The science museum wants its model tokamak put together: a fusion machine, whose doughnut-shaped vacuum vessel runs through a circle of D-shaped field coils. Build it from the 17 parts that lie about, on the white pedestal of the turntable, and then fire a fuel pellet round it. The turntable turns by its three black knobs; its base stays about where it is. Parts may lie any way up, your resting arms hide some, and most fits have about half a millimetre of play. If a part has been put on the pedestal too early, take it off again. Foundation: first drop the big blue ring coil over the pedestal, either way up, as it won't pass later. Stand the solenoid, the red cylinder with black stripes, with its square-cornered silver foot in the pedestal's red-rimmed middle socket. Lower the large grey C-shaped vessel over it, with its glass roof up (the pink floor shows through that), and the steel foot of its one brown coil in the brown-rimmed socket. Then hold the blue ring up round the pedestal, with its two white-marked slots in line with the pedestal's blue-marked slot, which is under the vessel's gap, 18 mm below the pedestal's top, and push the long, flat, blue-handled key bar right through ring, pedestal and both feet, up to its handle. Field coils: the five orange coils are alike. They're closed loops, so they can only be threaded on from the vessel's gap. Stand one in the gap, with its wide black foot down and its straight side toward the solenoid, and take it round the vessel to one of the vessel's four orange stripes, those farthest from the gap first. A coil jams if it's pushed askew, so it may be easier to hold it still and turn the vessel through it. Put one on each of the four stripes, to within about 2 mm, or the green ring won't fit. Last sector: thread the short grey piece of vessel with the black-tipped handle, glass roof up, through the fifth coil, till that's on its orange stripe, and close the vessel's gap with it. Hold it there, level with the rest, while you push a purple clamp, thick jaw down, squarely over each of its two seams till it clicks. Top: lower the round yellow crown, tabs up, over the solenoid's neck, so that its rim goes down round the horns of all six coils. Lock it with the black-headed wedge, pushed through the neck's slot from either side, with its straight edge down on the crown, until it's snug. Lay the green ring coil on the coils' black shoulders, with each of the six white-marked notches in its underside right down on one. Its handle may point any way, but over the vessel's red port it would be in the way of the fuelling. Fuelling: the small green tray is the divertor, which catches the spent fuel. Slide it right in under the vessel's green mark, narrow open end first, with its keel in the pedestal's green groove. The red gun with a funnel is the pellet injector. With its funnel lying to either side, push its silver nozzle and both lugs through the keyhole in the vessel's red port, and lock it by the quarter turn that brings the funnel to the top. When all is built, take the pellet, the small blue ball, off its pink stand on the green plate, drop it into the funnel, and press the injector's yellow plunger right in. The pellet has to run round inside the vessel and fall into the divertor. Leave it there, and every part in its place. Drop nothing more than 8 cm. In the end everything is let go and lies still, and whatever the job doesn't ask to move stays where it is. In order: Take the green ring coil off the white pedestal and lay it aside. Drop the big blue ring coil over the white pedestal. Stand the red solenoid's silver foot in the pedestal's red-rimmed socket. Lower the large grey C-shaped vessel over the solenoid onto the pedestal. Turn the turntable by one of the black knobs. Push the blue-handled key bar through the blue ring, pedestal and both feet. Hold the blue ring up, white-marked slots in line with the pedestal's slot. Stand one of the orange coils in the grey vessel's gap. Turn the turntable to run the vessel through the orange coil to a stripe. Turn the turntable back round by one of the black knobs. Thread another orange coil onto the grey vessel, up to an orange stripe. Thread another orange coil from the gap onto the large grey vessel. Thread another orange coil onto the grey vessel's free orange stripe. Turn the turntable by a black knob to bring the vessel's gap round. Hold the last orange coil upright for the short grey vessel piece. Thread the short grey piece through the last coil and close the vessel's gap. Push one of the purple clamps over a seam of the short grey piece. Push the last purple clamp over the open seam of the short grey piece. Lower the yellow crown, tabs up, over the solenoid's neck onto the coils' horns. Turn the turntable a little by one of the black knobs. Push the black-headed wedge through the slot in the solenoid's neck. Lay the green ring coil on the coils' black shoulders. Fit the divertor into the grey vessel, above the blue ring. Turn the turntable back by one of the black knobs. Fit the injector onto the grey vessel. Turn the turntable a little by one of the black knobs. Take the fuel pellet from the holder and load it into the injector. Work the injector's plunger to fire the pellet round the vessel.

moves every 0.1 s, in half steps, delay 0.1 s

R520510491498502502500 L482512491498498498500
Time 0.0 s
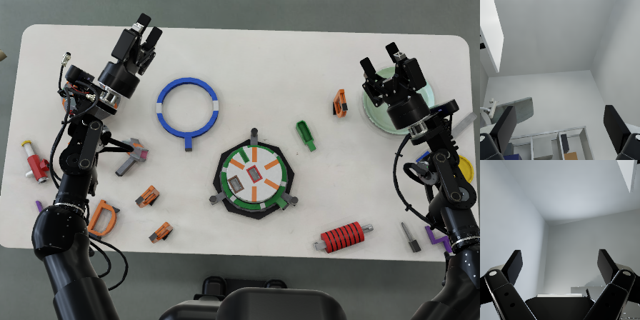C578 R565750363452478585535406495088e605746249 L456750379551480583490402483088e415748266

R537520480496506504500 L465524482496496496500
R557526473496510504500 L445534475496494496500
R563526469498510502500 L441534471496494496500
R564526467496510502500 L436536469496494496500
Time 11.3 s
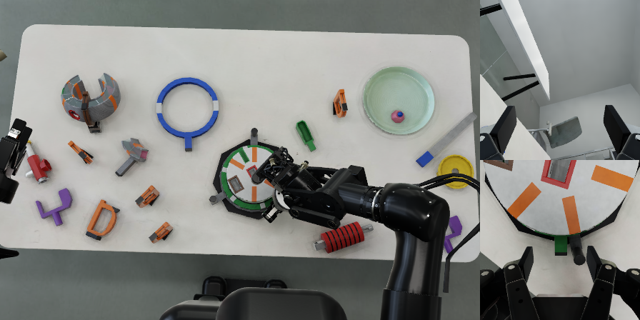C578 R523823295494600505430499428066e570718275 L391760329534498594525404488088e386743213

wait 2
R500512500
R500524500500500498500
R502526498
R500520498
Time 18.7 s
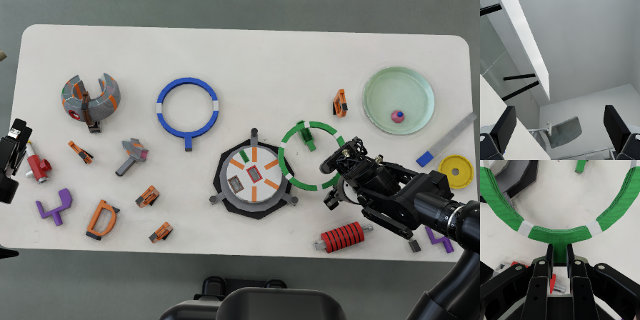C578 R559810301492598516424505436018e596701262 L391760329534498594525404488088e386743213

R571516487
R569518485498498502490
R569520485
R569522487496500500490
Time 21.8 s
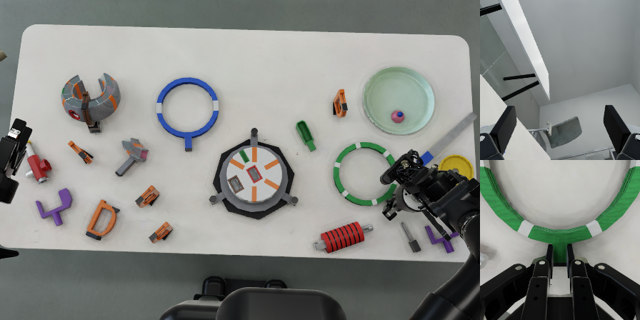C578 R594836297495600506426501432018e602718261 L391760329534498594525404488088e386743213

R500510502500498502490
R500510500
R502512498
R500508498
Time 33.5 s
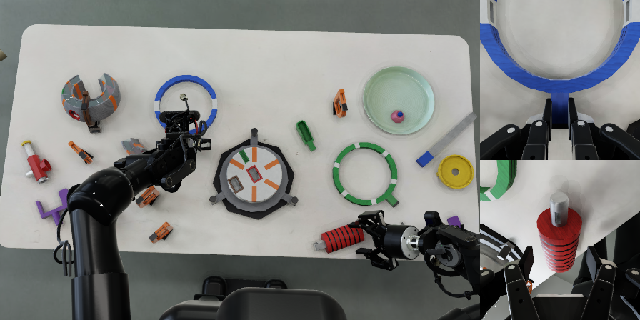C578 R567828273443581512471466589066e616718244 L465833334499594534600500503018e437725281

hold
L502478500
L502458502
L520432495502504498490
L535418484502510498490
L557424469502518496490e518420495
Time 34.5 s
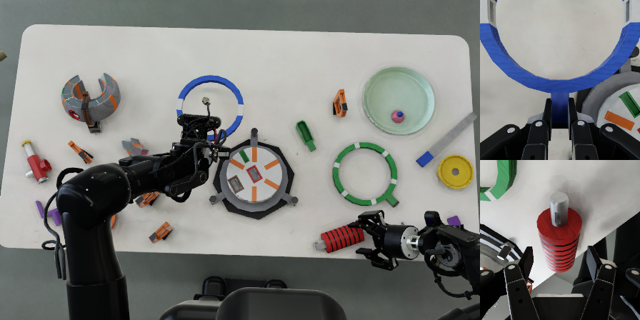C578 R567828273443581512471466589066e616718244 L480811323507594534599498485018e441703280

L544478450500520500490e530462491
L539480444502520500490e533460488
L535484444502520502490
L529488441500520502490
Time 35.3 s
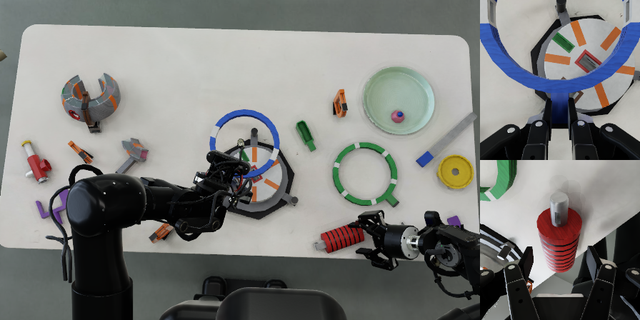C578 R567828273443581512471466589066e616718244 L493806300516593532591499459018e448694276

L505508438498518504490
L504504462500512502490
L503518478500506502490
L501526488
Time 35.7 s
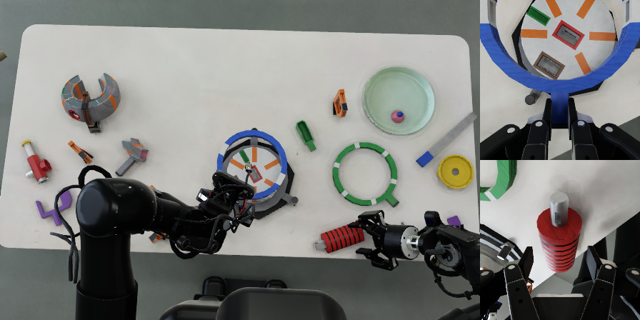C578 R567828273443581512471466589066e616718244 L494808292517594531587500451018e452693275

L499530488498504500490
L500526492
L500520494
L500518492
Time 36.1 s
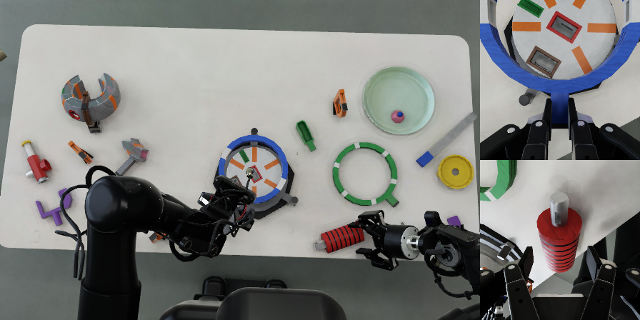C578 R567828273443581512471466589066e616718244 L494813290517594530587500450018e454697277

L500516494
L500516494
L500516494500502500490
L500512494
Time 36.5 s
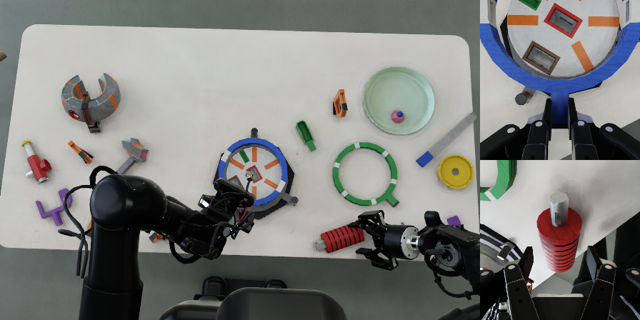C578 R567828273443581512471466589066e616718244 L494815290518594530586500450018e455699277

L500506496
Le492508504
Le492506504
hold
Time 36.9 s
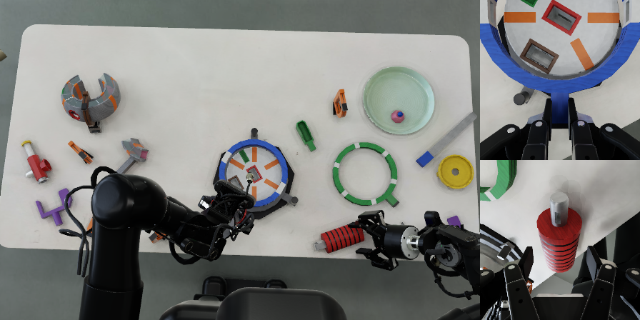C578 R567828273443581512471466589066e616718244 L494816289518594530586500449018e455700278

hold
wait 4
L504502502
L506502504
L504504502
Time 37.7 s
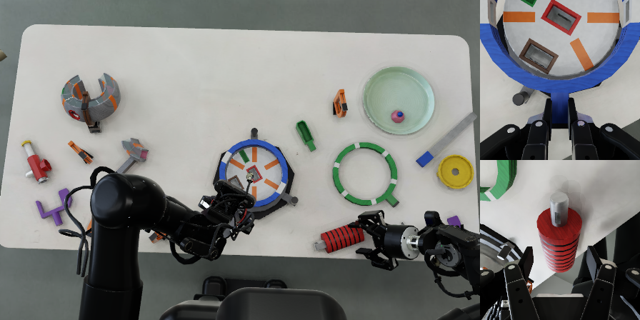C578 R567828273443581512471466589066e616718244 L495816290518594530586500449018e454701278

L502504500
L500510498
L500514500
L500512500
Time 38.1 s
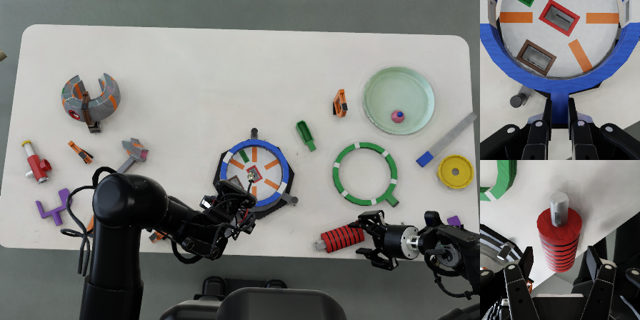C578 R567828273443581512471466589066e616718244 L495818290518594529586500449018e455702278

L500512500
L500514500
L500512500
L500510500e492516504
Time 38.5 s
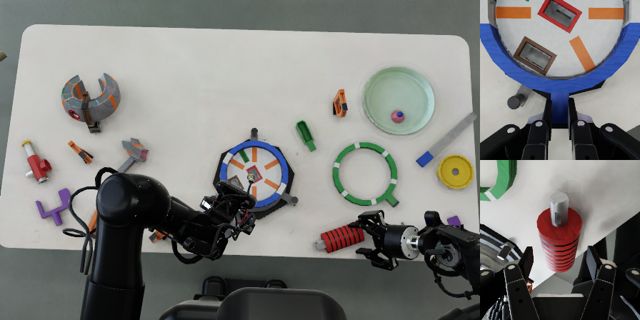C578 R567828273443581512471466589066e616718244 L495820290518594529586500449018e455704279

L500512500e492518506
L500512500
L500512500
L500514500
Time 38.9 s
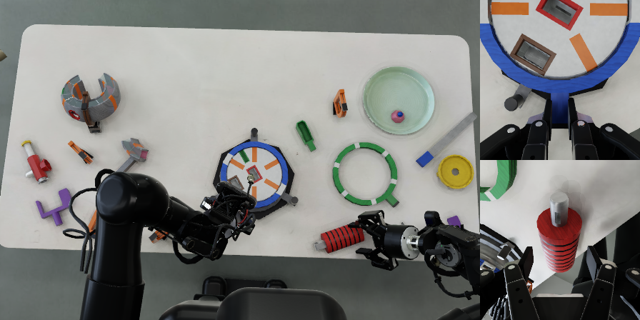C578 R567828273443581512471466589066e616718244 L495822290518594530586500449018e455707280

L500512500
L500512500
L500512500
L500510500
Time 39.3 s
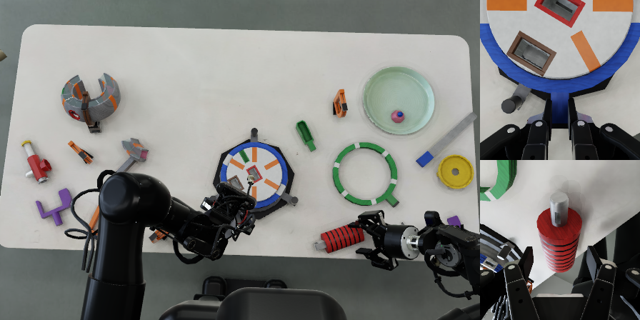C578 R567828273443581512471466589066e616718244 L495825290518594530586500449018e455709280

L500512500
L500514500e492520504
L500512500e490518504
L500512498
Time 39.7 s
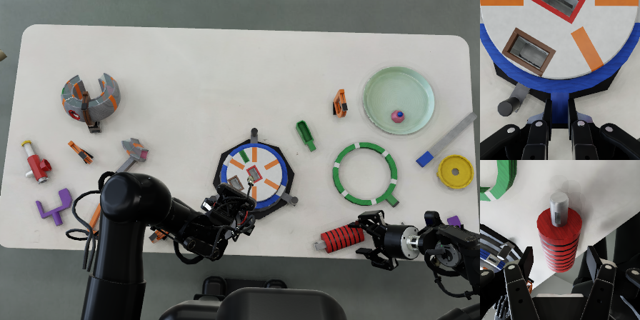C578 R567828273443581512471466589066e616718244 L495827290518594530586500449018e455712280

L500514500
L500510500
L500510500
L502514500
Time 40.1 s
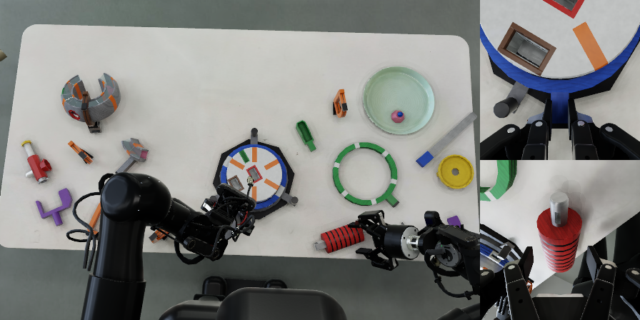C578 R567828273443581512471466589066e616718244 L495829290518594530586500449018e455714281

L500512500
L500506500
hold
hold
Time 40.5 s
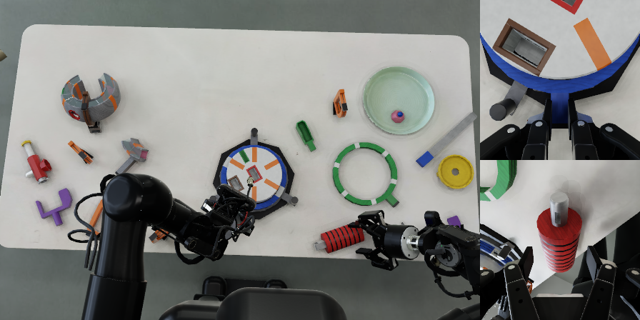C578 R567828273443581512471466589066e616718244 L495831290518594529586500449018e455715281

hold
L500500500500500500514
L500500500500500500509
L500500500500500500506
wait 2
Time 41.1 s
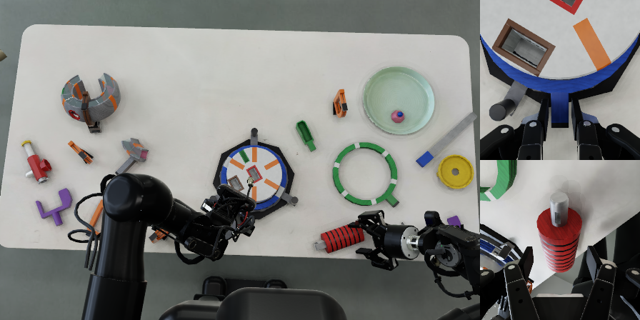C578 R567828273443581512471466589066e616718244 L495831290518594530586500449027e455715281

hold
L498484494
L494466490
L493458488
L494456490
R494514500 L496474494
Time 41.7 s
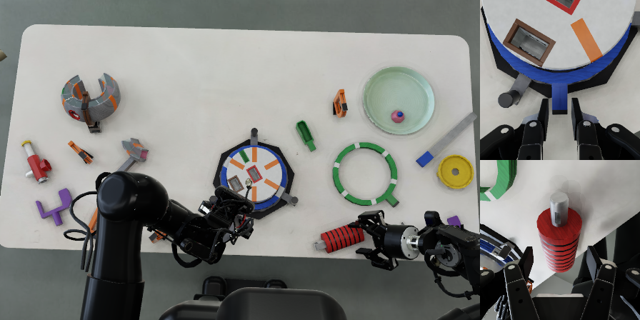C578 R567828273443581512471466589066e616718245 L494824287518594529586500449027e454710280

R486528503 L498490500
R482530503
R482526503
R486520503
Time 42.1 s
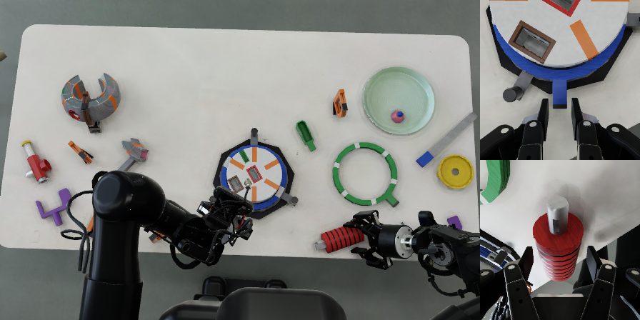C578 R564833274443581512471466589066e615721247 L494823287518594529586500449027e453708280

R490516502
R494508502
hold
R500500500500500500460
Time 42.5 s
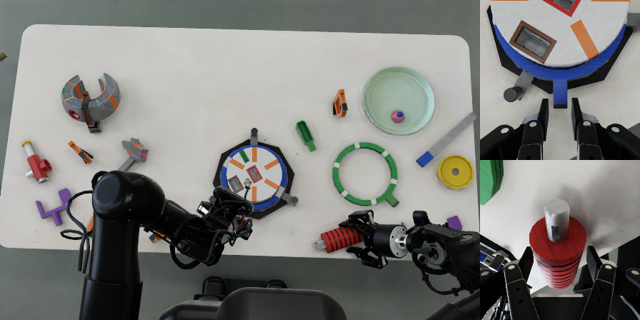C578 R563835274443581512470466589066e613724248 L493823287518594530586500449027e453708280

R500500500500500500460
R500500500500500500460
R500500500500500500460
R500502500500500500460
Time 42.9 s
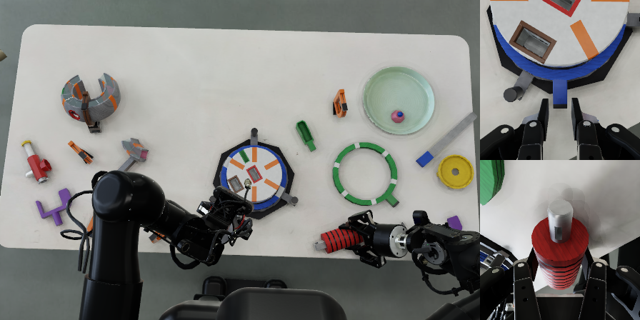C578 R563835274443581512471466589052e613724248 L493823287518594530586500449027e453708280

R500502500500500500460
R500492500
R500484500
R500486502
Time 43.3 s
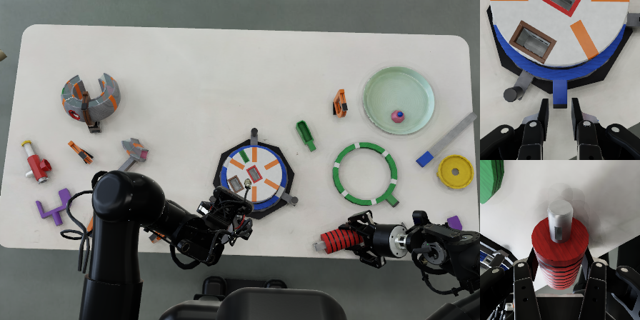C578 R562835274443581512470466589052e613723248 L493823287518594530586500449027e453708280

R502488502
R502486500
R502484502
R502484504 Le510496498
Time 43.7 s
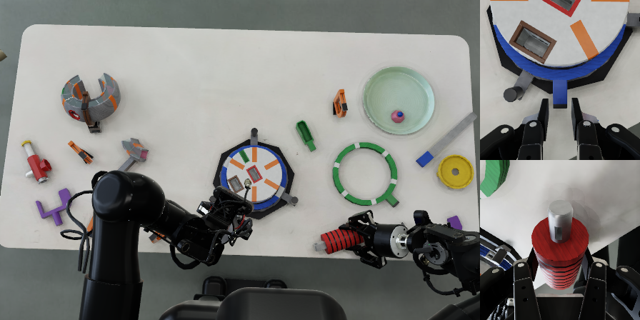C578 R562832274443581512470466589052e614721247 L493823287518594530586500449027e453708280

R502484504 Le510496498
R504488502
R502494502
hold
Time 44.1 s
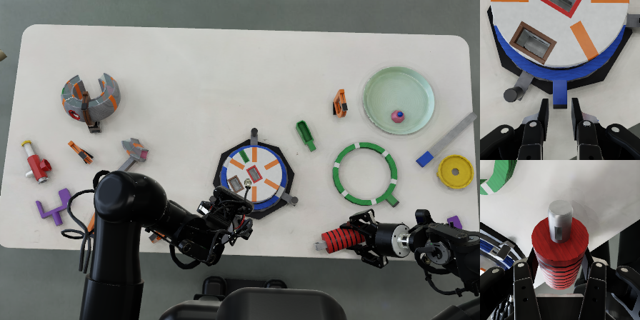C578 R562830274443581512470466589052e615719246 L494823287518594530586500449027e453707280

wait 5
R488482507504496502490 L490482510500498500500
R475466511506490504490 L483466519502496500500
R459464520512484505490 L470462538504494496500
R451466524516482505490 L462466548504494494500
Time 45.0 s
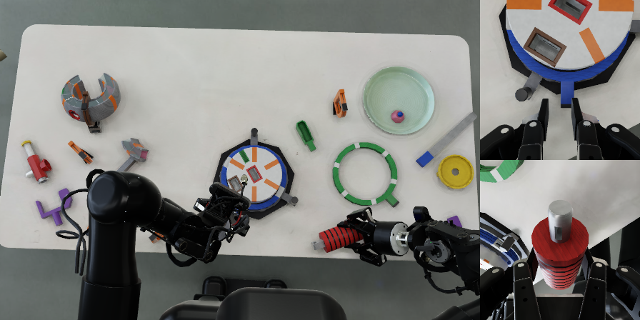C578 R558825276441580512466462586052e615717247 L491818290518593531587499451027e450703279

R445468525516480507490 L453468556506492496500
R465480514508488506490 L472480535504494498500
R467484514508488504490 L470486534502494498500
R457478516514484505490 L460486542502494498500
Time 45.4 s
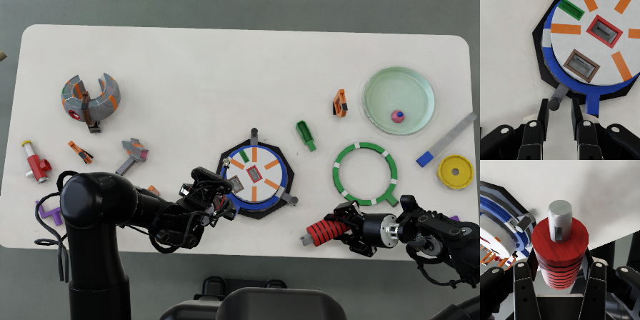C578 R551820279437577512459454579052e613716249 L484814298520592533589498454027e442698278

R445472523518480507490 L447482557506490498500
R467484514510488504490 L468488536504494498500
R467482514510488504490 L466490532502494498500
R459476516514484505490 L454490538502492498500
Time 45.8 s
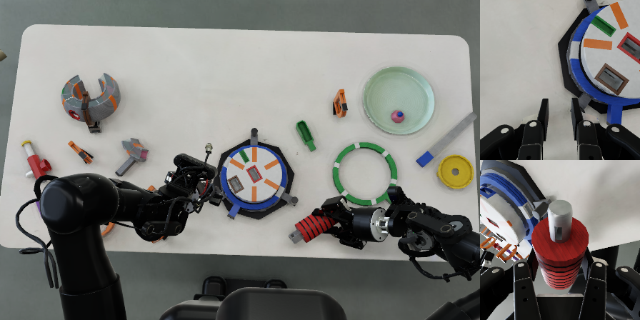C578 R543816282434574513453446570052e612716251 L476811306520591535591497458027e435696277

R447468521518482507490 L438488551504490500500
R467482512512490503490 L464492532504494500500
R469480512512490503490 L461492530502492500500
R461474516516484505490 L448494533502492500500
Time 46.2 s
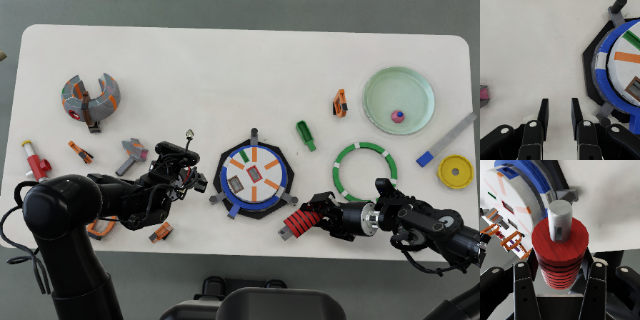C578 R536812285431571514449439560052e610716253 L468810312518591538593497462027e431695275

R449466521520482507490 L434492545504490502500
R469480512512490503490 L459496526500494500500
R471478511512490503490 L459496524500494500500
R465472516516486505490 L445496529500492502500
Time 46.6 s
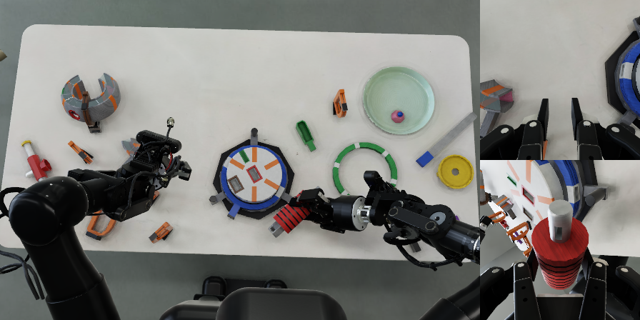C578 R529807288428567515445431547052e608715255 L458808319516590540594498467027e426695274

R455462520520484507490 L432496537500488504500
R473478511512492503490 L457498522500492502500
R473476511512492503490 L457498522500492502500
R467468514518488505490 L445496527500490502500
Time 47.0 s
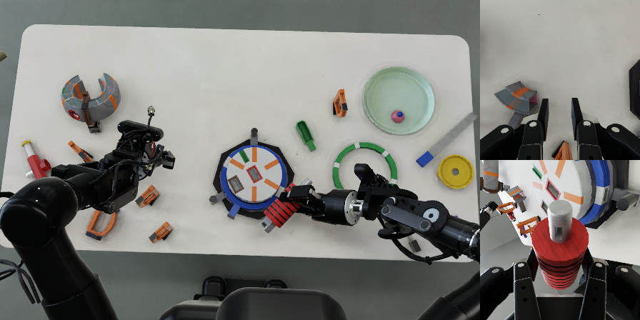C578 R523802291425564516444425536052e607714256 L448807325512591540596499473027e422695272

R459460520522486505490 L430494535500488504500
R474476509512492503490 L457498520500494502500
R474474509514490503490e500502502 L457496520500492502500
R471468513520488503490 L443494525498490502500
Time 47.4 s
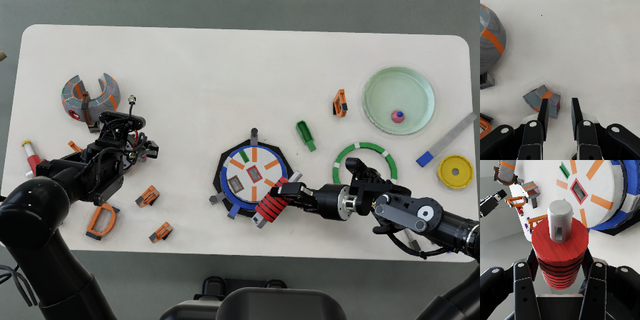C578 R517796294422560517444420522052e606713257 L438806330509591541598501478027e420696272

R467458518522488505490 L430490533498486502500
R478474507512492503490 L457496518500492502500
R478474509514492501490 L457494518500490502500
R475466511520490501490 L443492523498488500500
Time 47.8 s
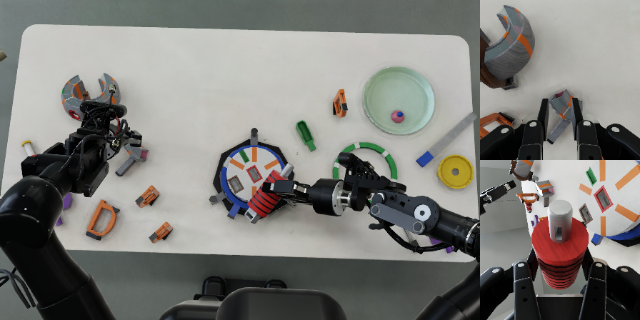C578 R513790297420557519444418510052e605713258 L428805334505591541599502485027e418696271

R469456514524488503490 L427488532500484502500
R480474507514492501490 L455494518500490502500
R482476505514492501490 L457494518498490500500
R480468507520490499490 L443490523498486500500
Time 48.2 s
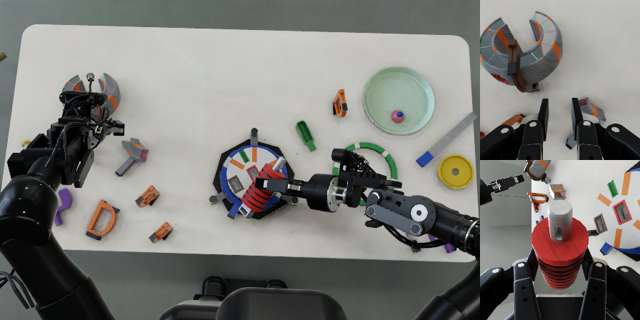C578 R509784299418554521444417494052e604711258 L417803339501592540600502493027e416699271

R476458509524488501490 L429486531500482500500e482524499
R484474507514492501490 L457494516500490500500e486518499
R486472507516492499490 L465518522500492500500
R482464509524490497490 L466538532500490498500
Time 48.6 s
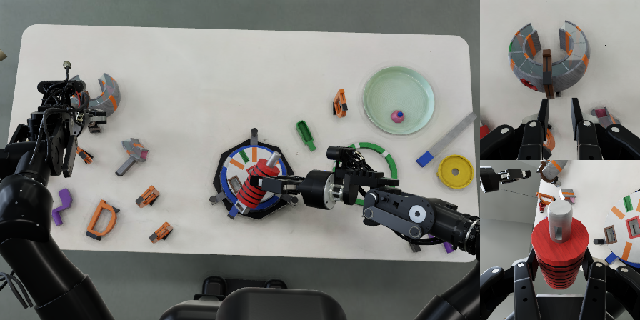C578 R506779300417551523445419482052e604709258 L408801344498591541600502501027e414702271

R482464509522490497490 L465540530500490498500
R486464509526490495490 L483524511
R487460511532488492490 L496508500
R487456513536488490490
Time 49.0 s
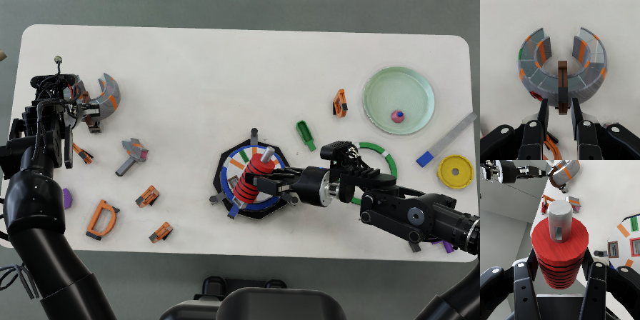C578 R504772302418550526443426464052e603705258 L403806349497591541600501506027e416711274

R491460514535490488490
R493464512535492486490
R497470514535492486490
R499476516533494484490
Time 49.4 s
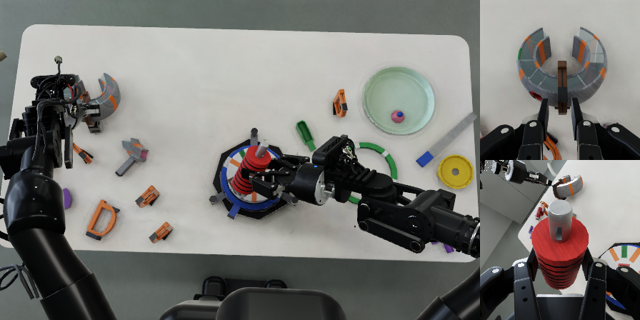C578 R502765304420551533440443443052e602700257 L403806349497591541600500506027e416711274

R503482520533496482490
R503490520533496482490
R503498520533498482490e492496504
R507514522531504480490
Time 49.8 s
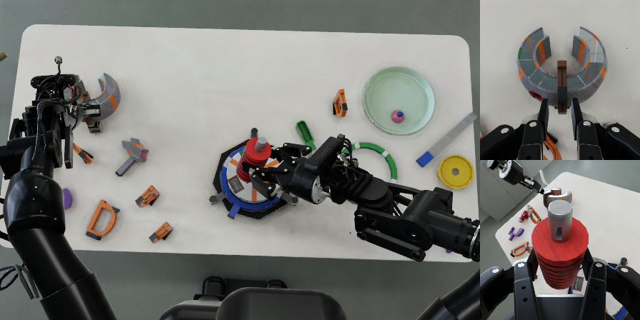C578 R504762310427552546435471430052e600697258 L403806349497591540600500506027e416711274

R507526524529508481490
R505552516523508483490
R502568510517510485490
R502568502511510487490
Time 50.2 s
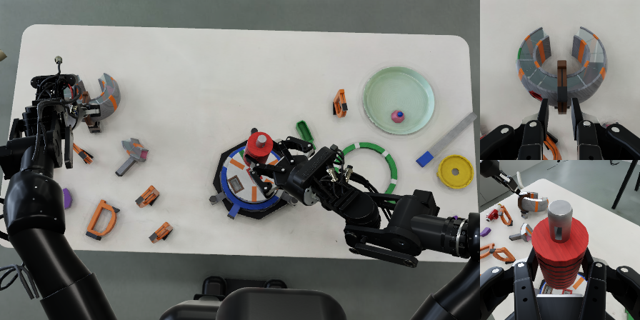C578 R506769315437550559428491431052e596700261 L403806349497591540600500506027e416711274

R496566492506506494490
R493572486504506496490
R495572486502506496490
R493550486
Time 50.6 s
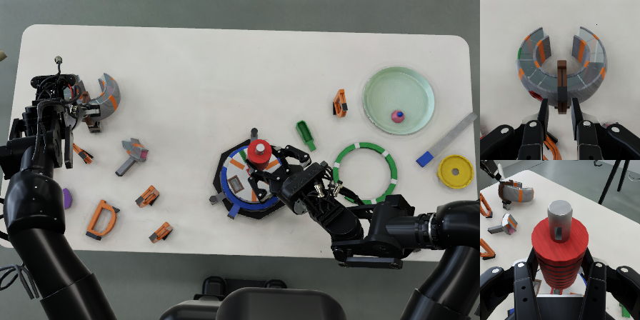C578 R506784314444550566423499436052e589708268 L403806349497591540600500506027e416711274

R494538492
R496536498500500498490
R498536496
R496528496
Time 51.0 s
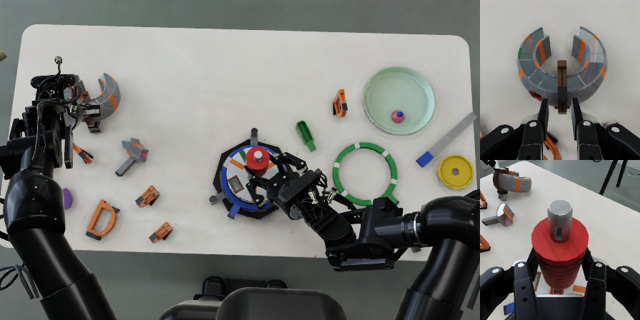C578 R506791313445551566423499436052e586714270 L403806349497591540600500506027e416711274

R496522498
R496518498
R496516498
R496516498
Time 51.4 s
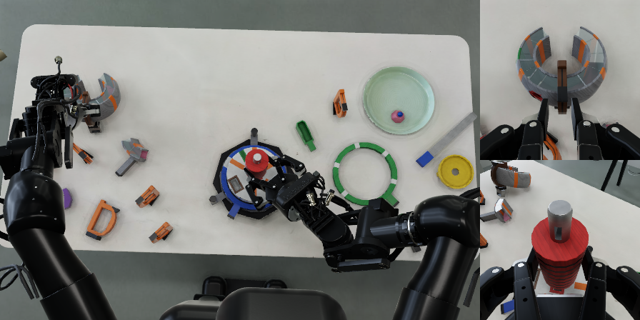C578 R506796313445551566423499436052e585717271 L403806349497591540600500506027e416711274

R496514498
R496514498
R498508498e504518498
R498502498e506514498
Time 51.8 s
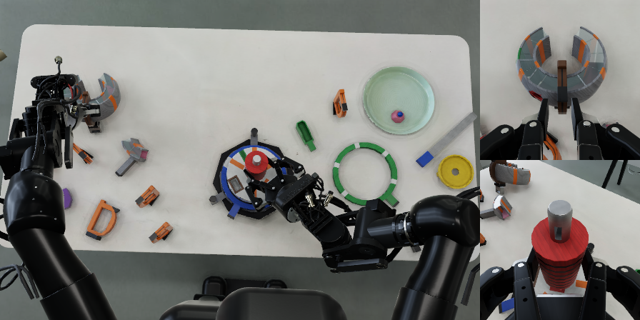C578 R505798312445551566423500436052e584720271 L403806349497591540600500506027e416711274

hold
hold
hold
R498500500
hold
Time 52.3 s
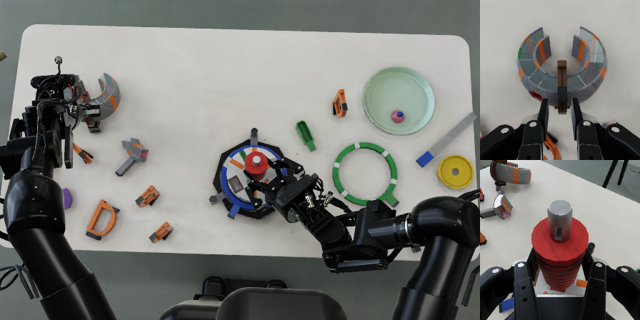C578 R505798312445551566423499436052e585721271 L403806349497591540600500506027e416711274

R498502500
hold
R496502498
R496502498
R496502498e508512498
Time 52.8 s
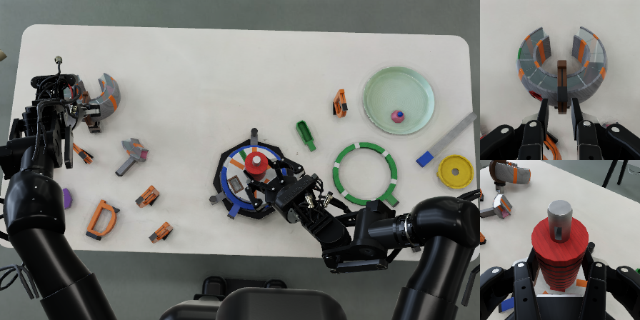C578 R505799312445551566423499436052e585721271 L403806349497591540600500506027e416711274

R498504500e508514496
R502510502
R500514500
R498516498
